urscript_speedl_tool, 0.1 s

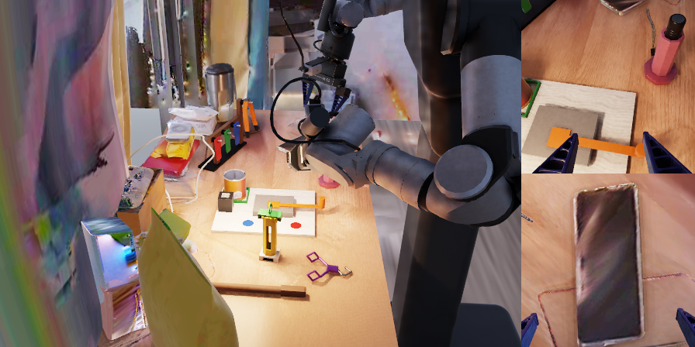R 167 657 1493, -29 93 -24, -66 -1 76, 103. L 109 607 1076, -9 57 82, 99 0 11, 51. Camera 759, 0 51 86, 100 0 0

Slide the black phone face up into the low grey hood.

speedl(in_tool([0.000, 0.000, 0.000, 0.00, 0.00, 0.00]), a=5) # right
rq_move(0) # right
speedl(in_tool([0.000, 0.000, 0.000, 0.00, 0.00, 0.00]), a=5) # left
rq_move(129) # left
